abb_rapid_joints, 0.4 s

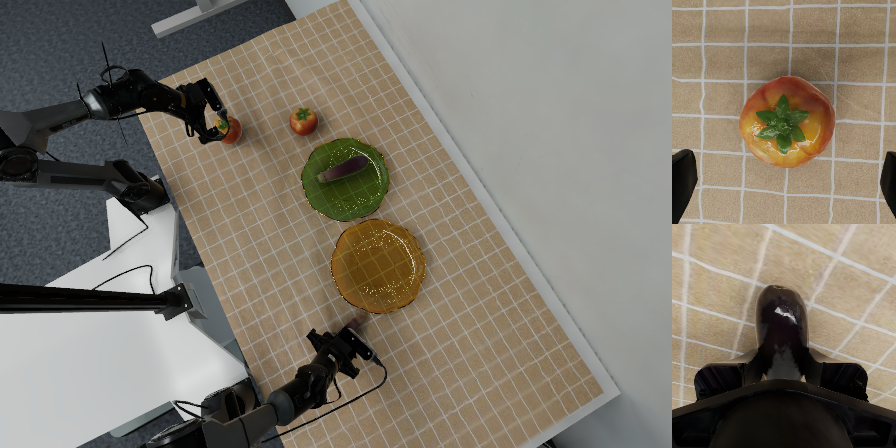R joints -7 91 -31 30 18 -56, 279 -291 25, 33 13 -94, -37 93 0, 37. L joints 18 70 -40 -4 42 20, 247 365 121, 33 9 -94, 2 -100 -9, 101. Camera 312 -214 942, 11 21 -97, 88 -47 0
T_ROB_R: MoveAbsJ [-6.7,90.9,-31.1,30.5,18.1,-56.1], vmax, fine, tool0;
T_ROB_R: g_MoveTo 36.5;
T_ROB_L: MoveAbsJ [18.2,70.3,-39.6,-4.2,42.4,19.9], vmax, fine, tool0;
T_ROB_L: g_MoveTo 101.3;

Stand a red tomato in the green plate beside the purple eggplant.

T_ROB_R: MoveAbsJ [-10.6,84.7,-36.5,22.0,30.3,-48.9], vmax, fine, tool0;
T_ROB_R: g_MoveTo 29.8;
T_ROB_L: MoveAbsJ [18.1,77.4,-35.1,-5.4,30.9,21.1], vmax, fine, tool0;
T_ROB_L: g_MoveTo 101.6;
